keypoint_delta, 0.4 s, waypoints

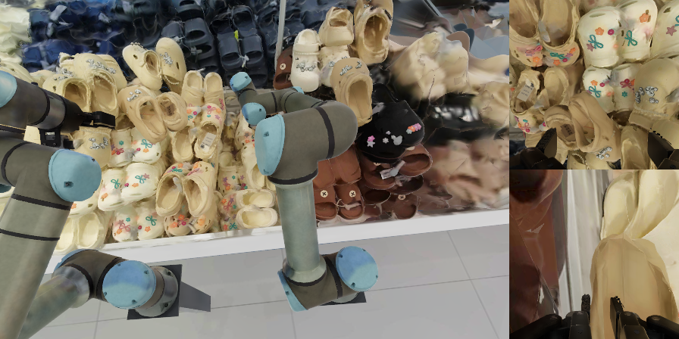R 57 943 736, 36 93 0, -93 36 1, 22. L -425 547 449, -4 87 48, -100 -1 -5, 88. Camera 1891, -1 87 50, 100 1 0

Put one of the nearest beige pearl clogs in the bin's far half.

R500503500479508500520493500
